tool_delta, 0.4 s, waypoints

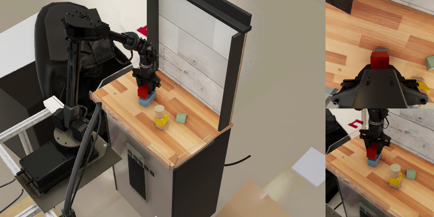R -49 922 948, 0 100 1, 85 0 -53, 29. Camera 980, 0 73 68, 100 0 0

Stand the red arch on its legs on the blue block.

R500504499500500500489
